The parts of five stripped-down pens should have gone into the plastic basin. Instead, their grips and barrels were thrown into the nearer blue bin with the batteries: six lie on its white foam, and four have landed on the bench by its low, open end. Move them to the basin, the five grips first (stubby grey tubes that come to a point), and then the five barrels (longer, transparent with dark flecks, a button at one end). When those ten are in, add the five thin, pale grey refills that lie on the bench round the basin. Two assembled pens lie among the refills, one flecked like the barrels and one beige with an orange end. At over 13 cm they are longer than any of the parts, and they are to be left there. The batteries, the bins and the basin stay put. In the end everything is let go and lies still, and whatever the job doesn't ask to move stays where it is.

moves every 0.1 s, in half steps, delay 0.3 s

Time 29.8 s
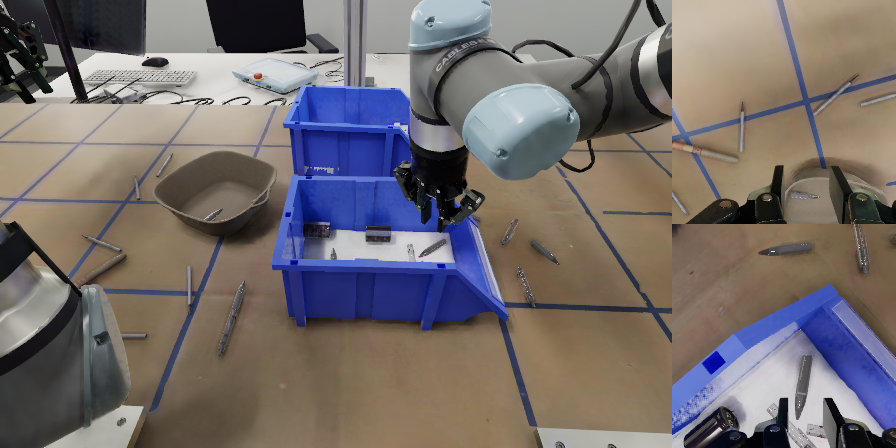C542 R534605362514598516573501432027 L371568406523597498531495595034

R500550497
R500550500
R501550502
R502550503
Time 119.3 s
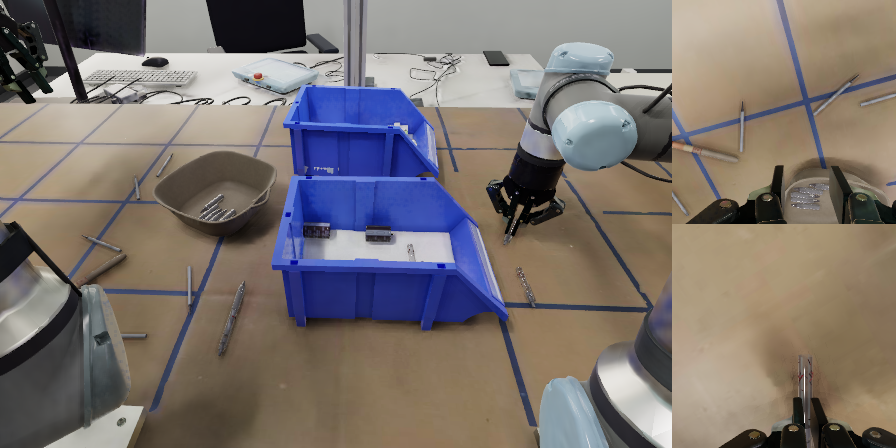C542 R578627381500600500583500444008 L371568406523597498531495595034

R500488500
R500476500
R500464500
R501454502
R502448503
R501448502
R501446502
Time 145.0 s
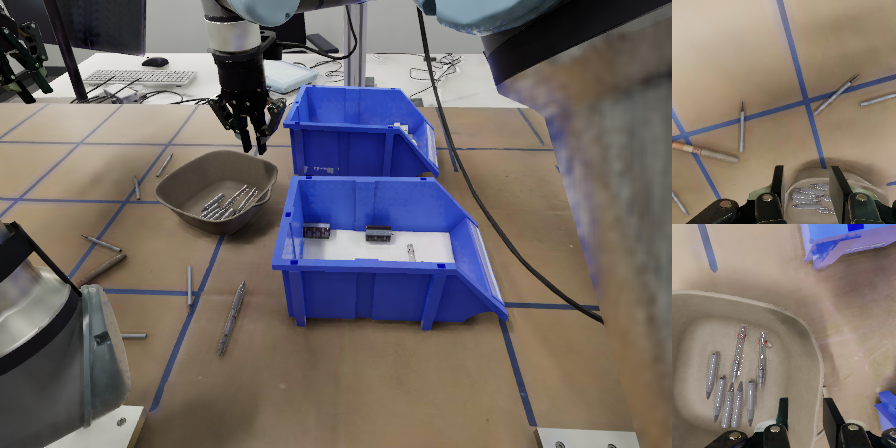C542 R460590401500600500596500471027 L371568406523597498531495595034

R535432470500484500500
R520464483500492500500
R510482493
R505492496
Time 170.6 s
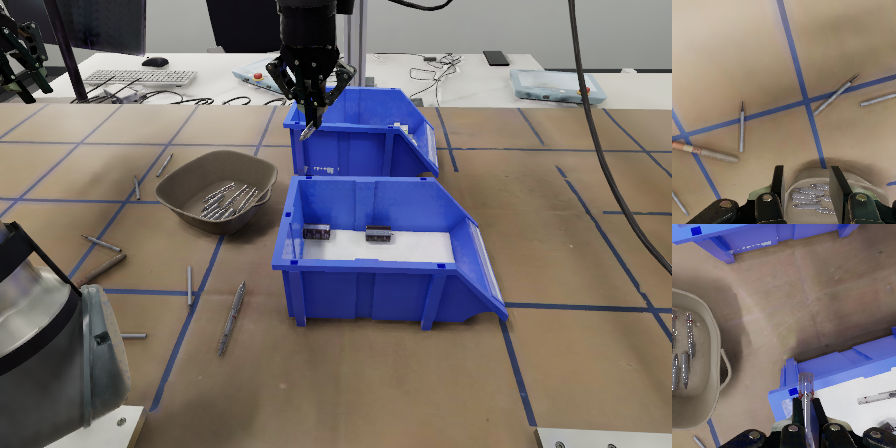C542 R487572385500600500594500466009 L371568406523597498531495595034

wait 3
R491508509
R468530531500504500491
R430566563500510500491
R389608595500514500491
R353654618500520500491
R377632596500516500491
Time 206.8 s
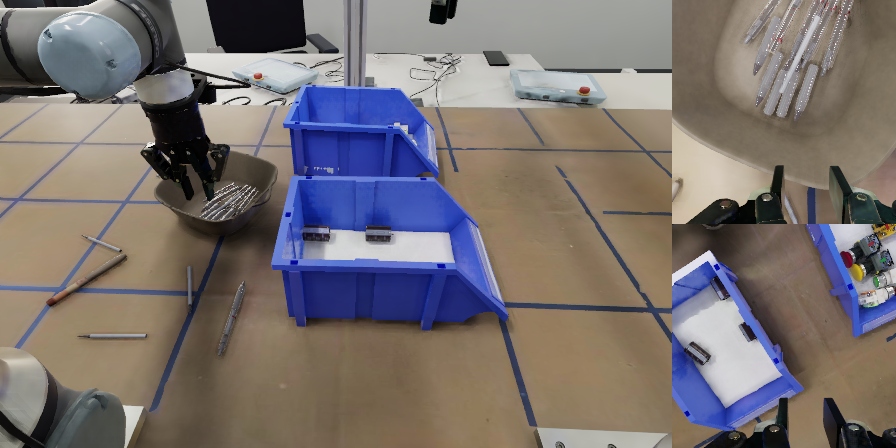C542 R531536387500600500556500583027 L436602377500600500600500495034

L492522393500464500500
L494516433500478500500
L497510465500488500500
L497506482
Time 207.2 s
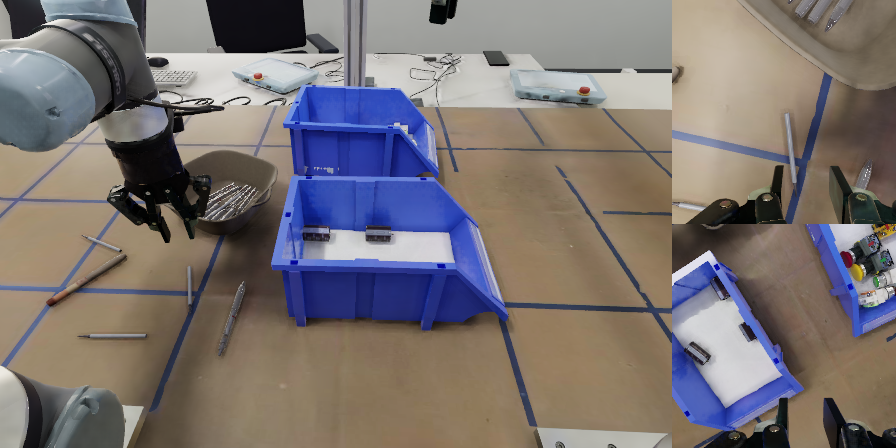C542 R531536387500600500556500583027 L435604355500600500598500520034

L499504491
L499502496
hold
hold
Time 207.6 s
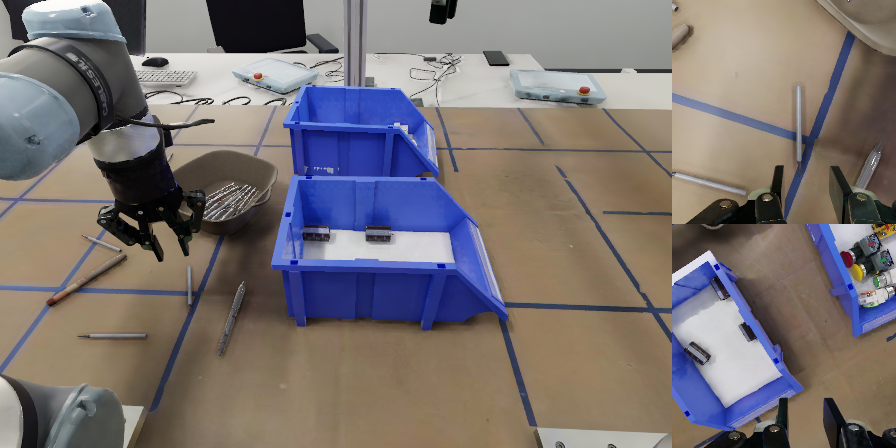C542 R531536387500600500556500583027 L434605349500600500596500527034

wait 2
L499512506
L497522510
L497532512
L496540515
L496544515
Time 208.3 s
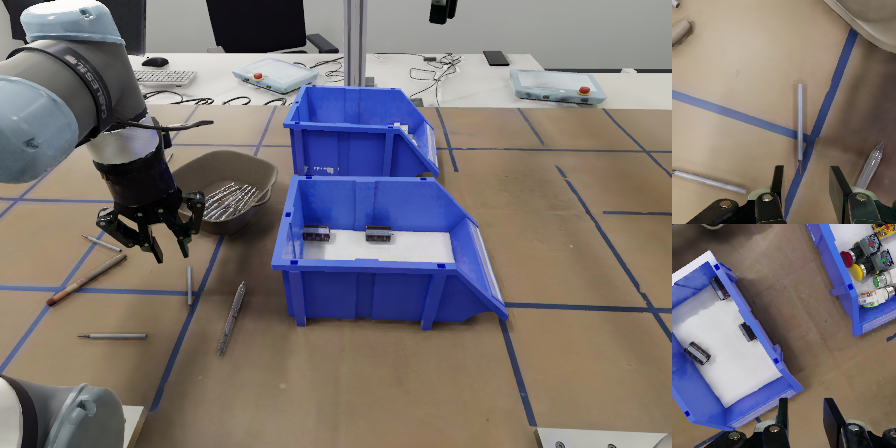C542 R531536387500600500556500583027 L434605348500600500596500528034

L496546515
L495546514
L497546512
L495546511
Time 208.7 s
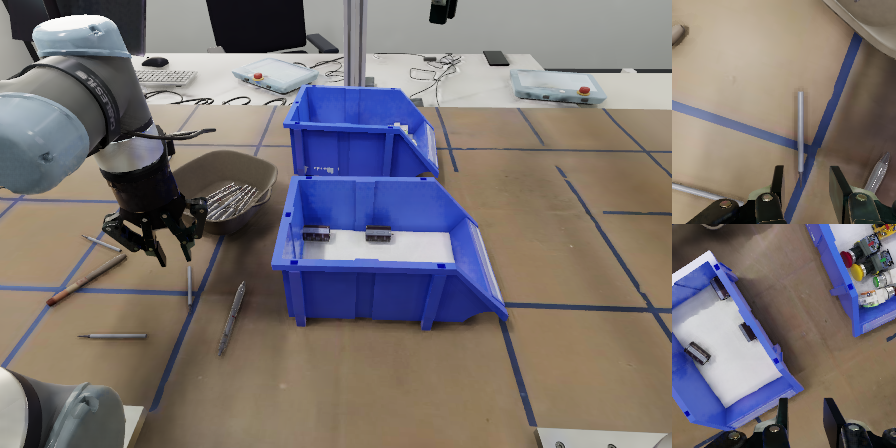C542 R531536387500600500556500583027 L434610350500600500596500528034

L497548510
L497548507
L497548507
L498548504
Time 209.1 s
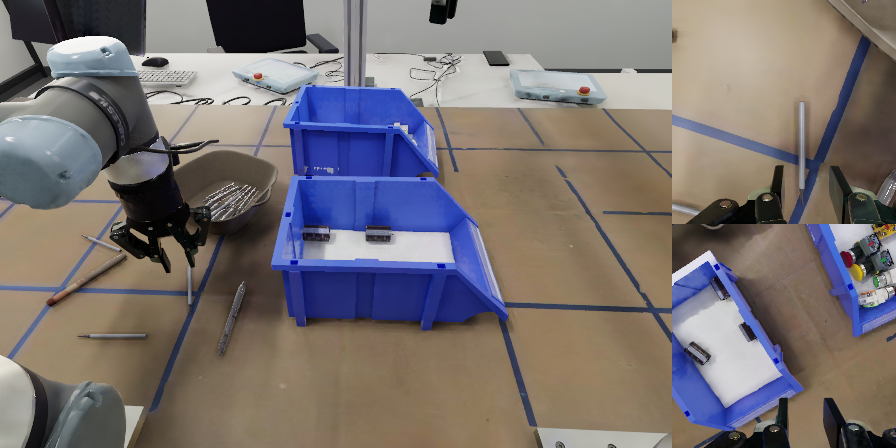C542 R531536387500600500556500583027 L433615352500600500596500528034

L500550503
L500550503
L500550500
L500538500
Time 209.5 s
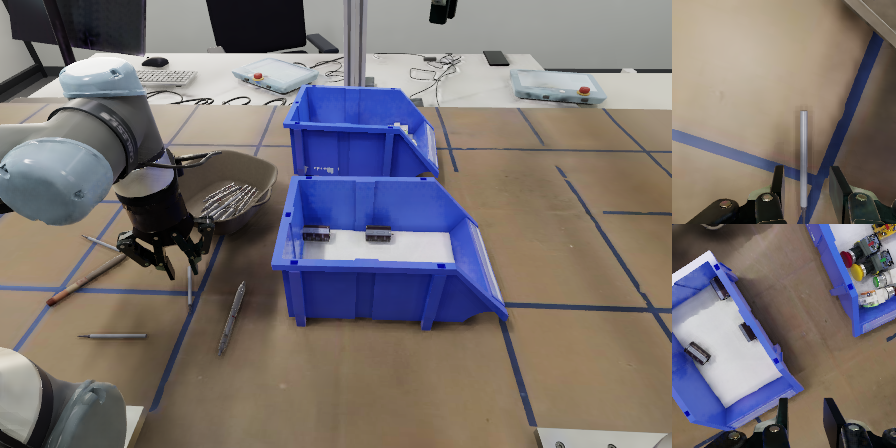C542 R531536387500600500556500583027 L433621353500600500596500528034

L500526500
L500514500
L500508500
L502504499500500500466
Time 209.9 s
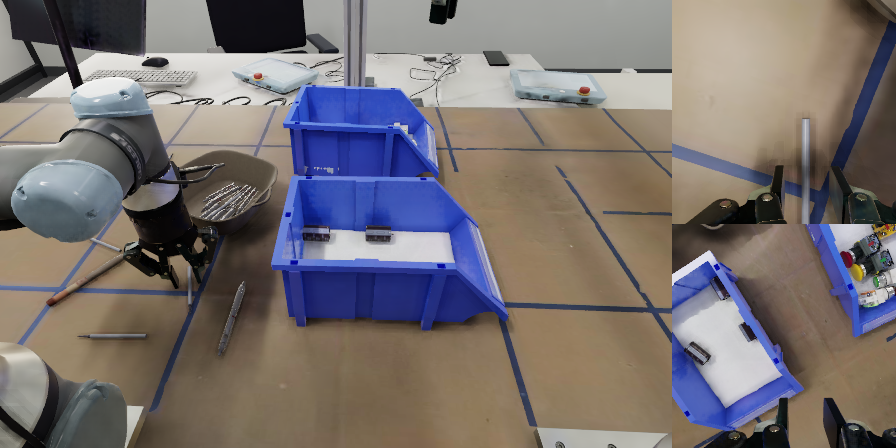C542 R531536387500600500556500583027 L433626353500600500596500528034

L502500499500500500466
L502498499500500500466
hold
L500498500500500500481
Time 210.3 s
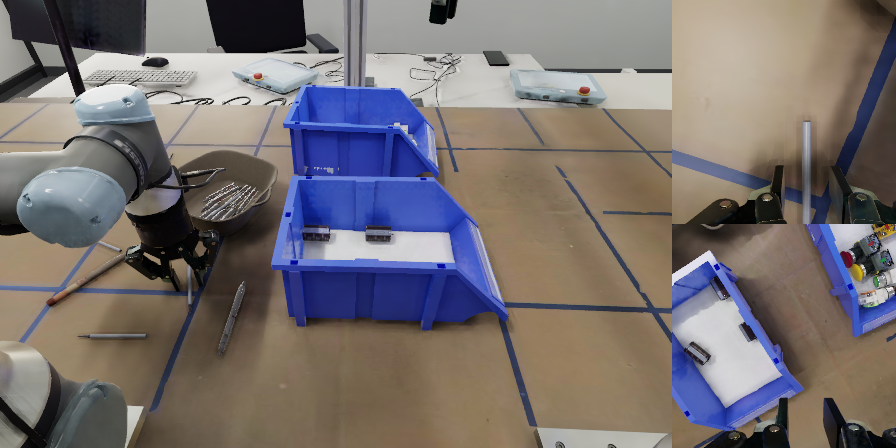C542 R531536387500600500556500583027 L433628353500600500596500528034

L500498500500500500495
L500498500500500500495
L500498500500500500495
hold
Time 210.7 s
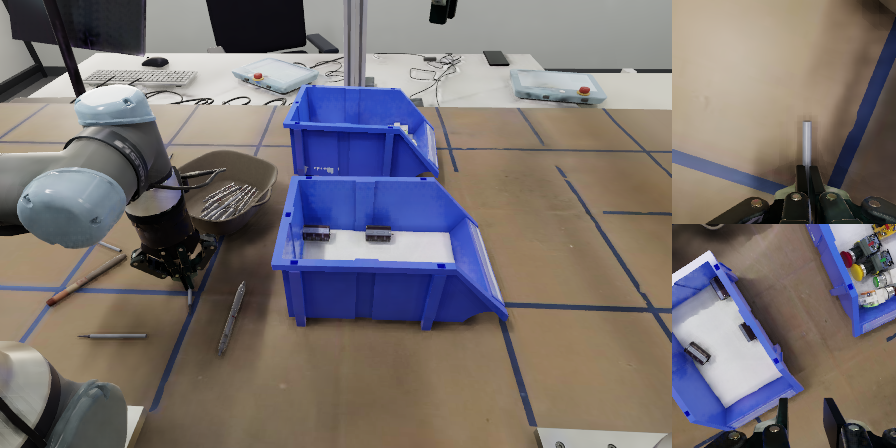C542 R531536387500600500556500583027 L433628353500600500596500528005

hold
hold
hold
L500490500
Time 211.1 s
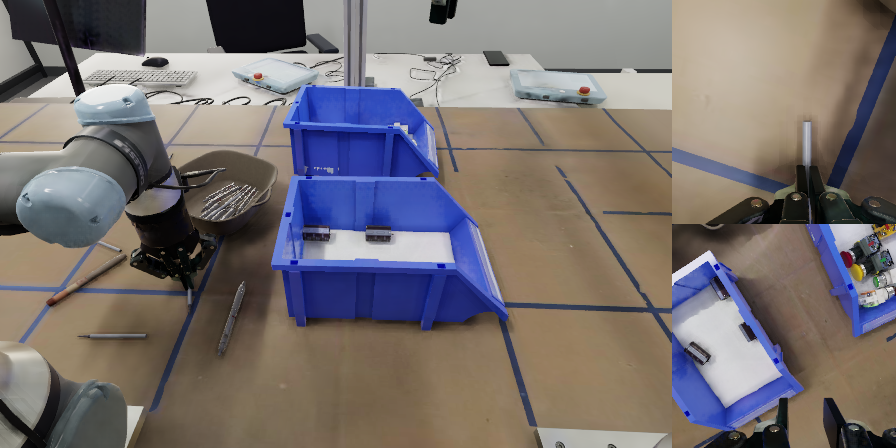C542 R531536387500600500556500583027 L433628353500600500596500528005

L500478500
L500468500
L500460500
L500456500
L500456500500502500495
L500454500500504500495
L500454500
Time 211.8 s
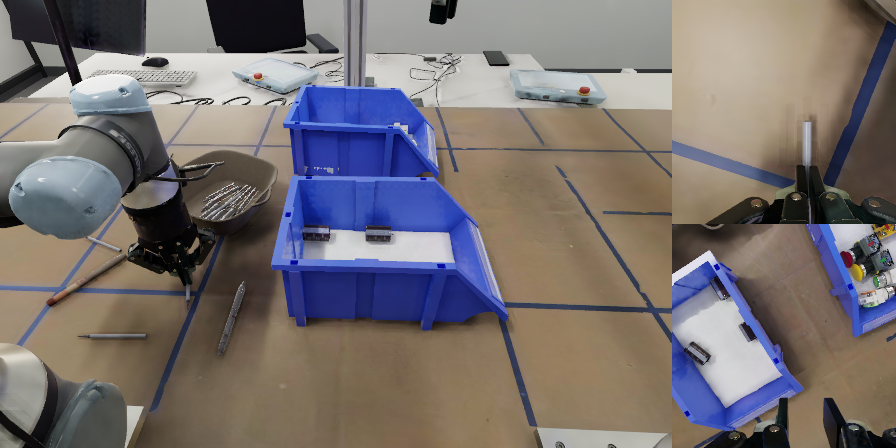C542 R531536387500600500556500583027 L433624353500600500596500528005

L500454500500508500495
L500454500500508500495
L500454500500510500495
L500454500500512500495
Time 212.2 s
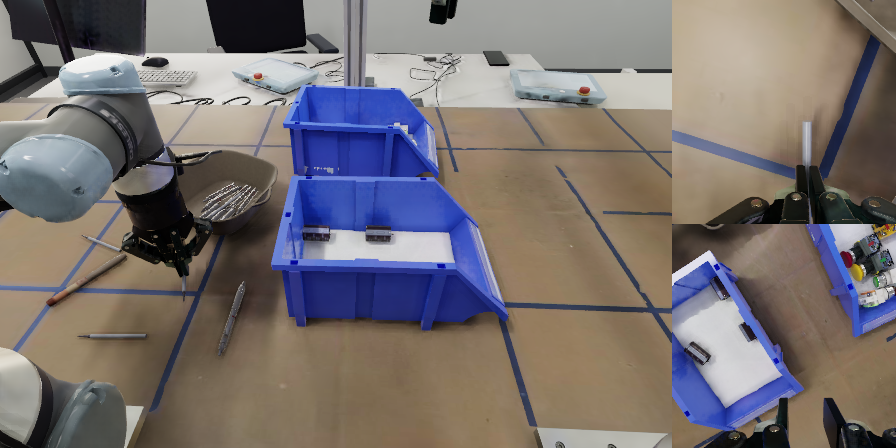C542 R531536387500600500556500583027 L433619353500600500596500527005

L500454500500514500495
L500454500500516500495
L500454500500516500495
L499454498500518500495
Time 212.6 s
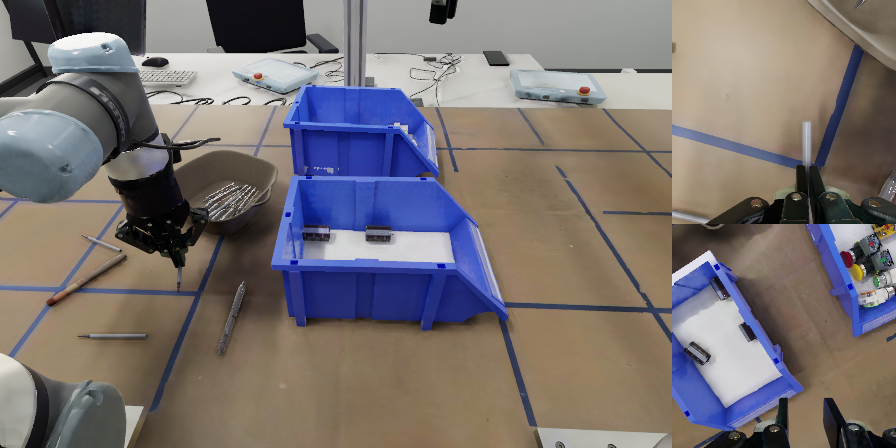C542 R531536387500600500556500583027 L433613353500600500597500523005

L499454498500518500495
L500454497500520500495
L500466500500514500495
L500476500500510500495
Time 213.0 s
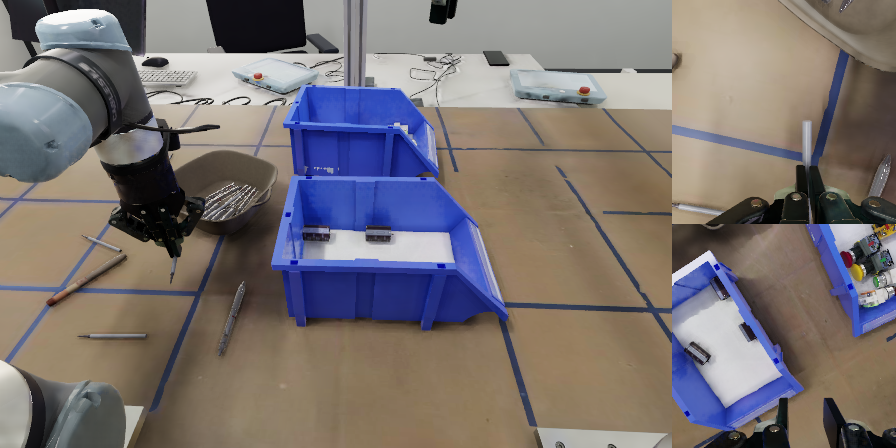C542 R531536387500600500556500583027 L433608353500600500599500516005

L500488500
L500494500
hold
hold
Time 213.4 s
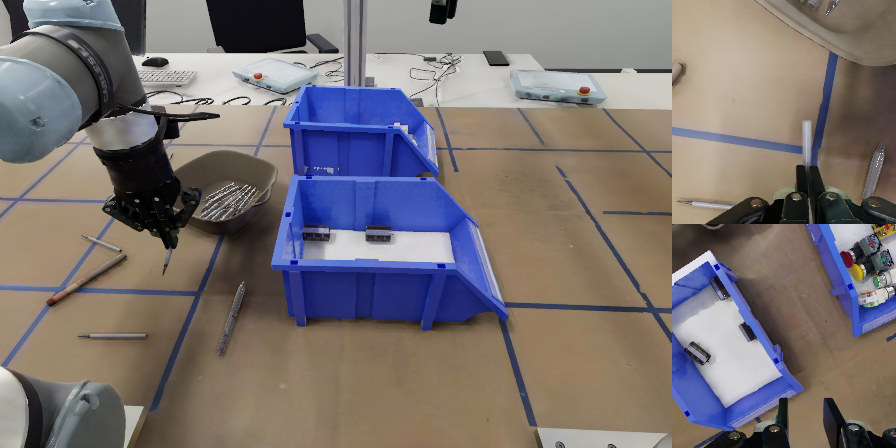C542 R531536387500600500556500583027 L433603353500600500600500510005

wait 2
L501498514500504500495
L503492552500512500495
L504486605500526500495
L506486666500540500495
L509494718500552500495
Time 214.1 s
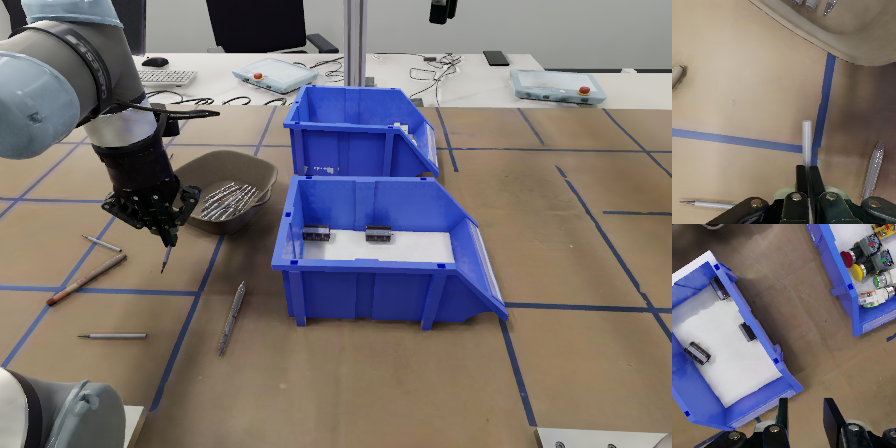C542 R531536387500600500556500583027 L433603353500600500600500508005

L511510748500558500495
L513528754500560500495
L514540732500554500495
L513542683500544500495
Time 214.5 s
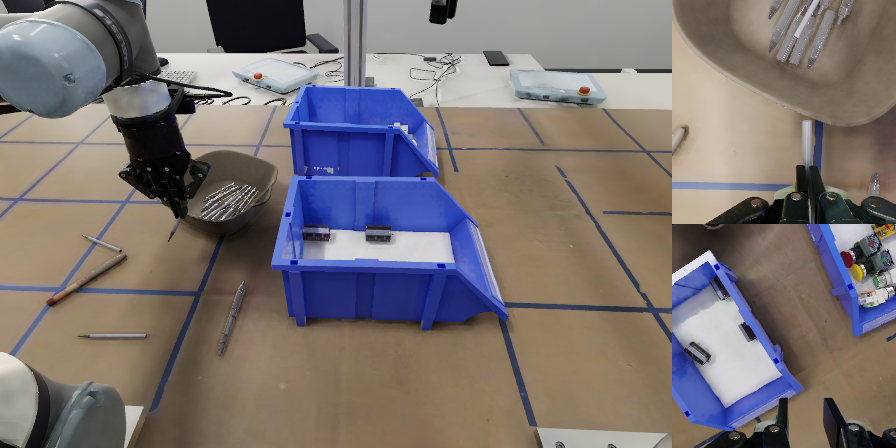C542 R531536387500600500556500583027 L433601370500600500600500494005

L509534622500530500495
L505524573500518500495
L503514538500510500495
L501508519
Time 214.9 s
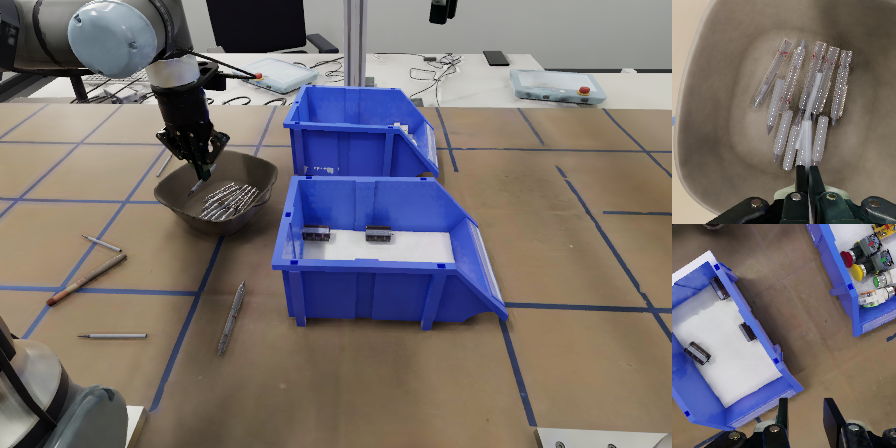C542 R531536387500600500556500583027 L435604398500600500596500472005

L501506509
L501504504
L500502500
hold
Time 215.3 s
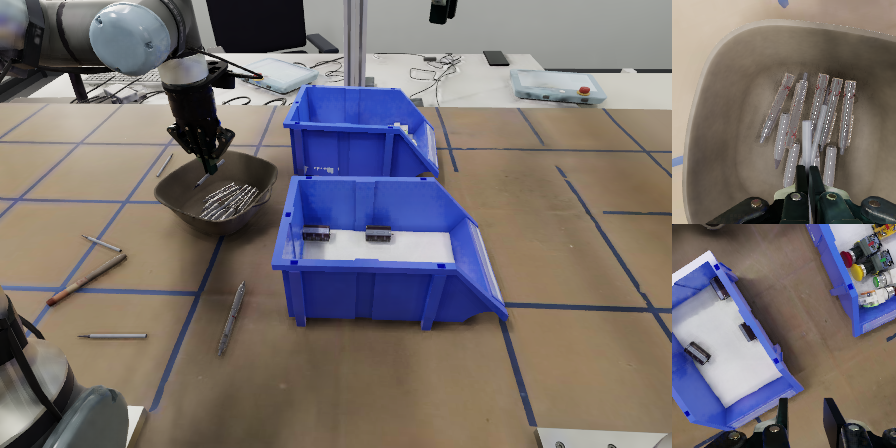C542 R531536387500600500556500583027 L435606405500600500594500466005

hold
L499498496
L499498496
hold
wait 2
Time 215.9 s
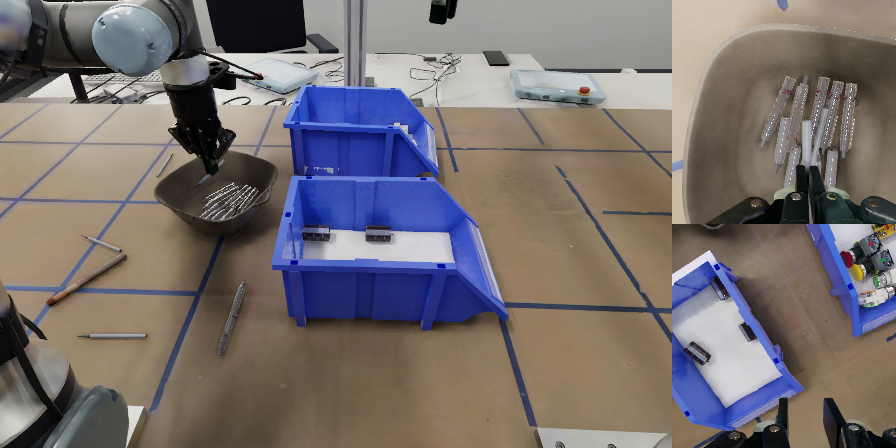C542 R531536387500600500556500583027 L435606405500600500594500465005

hold
hold
hold
hold
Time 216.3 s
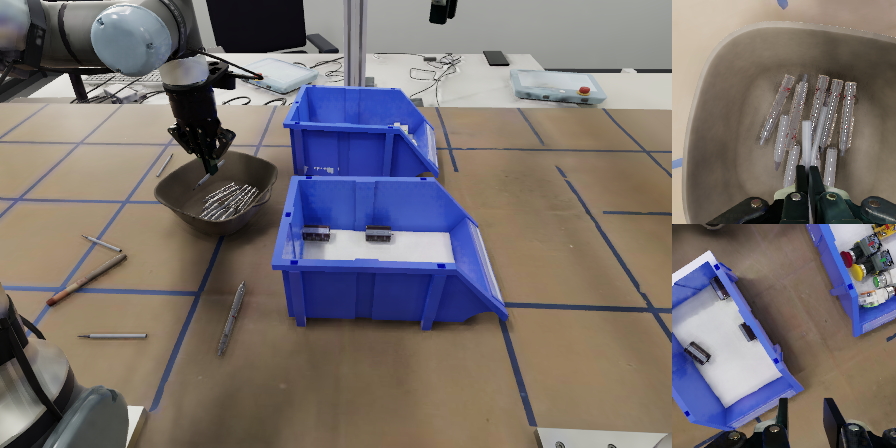C542 R531536387500600500556500583027 L435606405500600500594500465005

L501512502500508500495
L501522502500516500495
L501534502500522500495
L500542500498526501495
L500546500498526501495
L500548500500524500495
L500548500500520500495
L500548500500516500495
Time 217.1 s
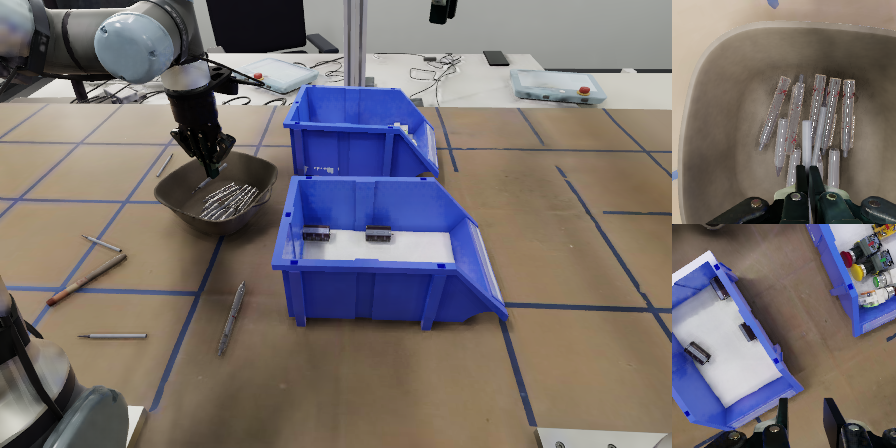C542 R531536387500600500556500583027 L435609405500600500591500458005

L500548500500510500495
L500548500
L500542500
L500536500
